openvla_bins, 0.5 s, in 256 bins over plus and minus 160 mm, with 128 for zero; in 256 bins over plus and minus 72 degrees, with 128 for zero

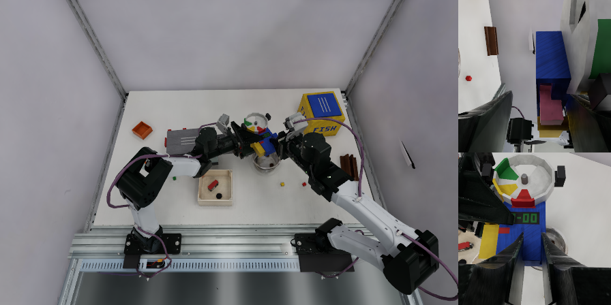R 153 -47 847, -48 -61 63, 87 -41 26, 16. L 102 -37 895, 91 -34 22, 1 -52 -85, 59. Camera 966, -2 -51 -86

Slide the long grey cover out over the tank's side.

135 124 129 129 126 125 0 113 140 130 126 126 131 180
